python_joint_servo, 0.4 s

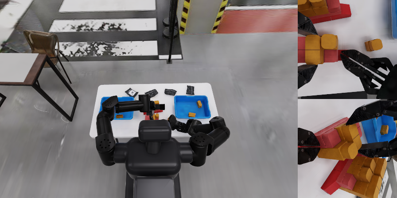R joints -58 -49 118 -90 -57 -18 -6, 399 -84 46, 46 69 -56, 83 -56 0, 2. L joints -76 19 -98 -92 37 61 -34, 420 -9 103, 0 -17 -98, -100 5 0, 56. Camera -197 2 1437, 52 2 -86, 0 -100 -2
right.servo_j([-1.004, -0.860, 2.060, -1.563, -0.997, -0.316, -0.104])
right.gripper.move(0.002)
left.servo_j([-1.320, 0.324, -1.717, -1.602, 0.637, 1.065, -0.595])
left.gripper.move(0.056)

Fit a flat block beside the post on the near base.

right.servo_j([-1.005, -0.859, 2.062, -1.566, -1.002, -0.305, -0.104])
left.servo_j([-1.297, 0.315, -1.730, -1.573, 0.624, 1.042, -0.587])
left.gripper.move(0.015)
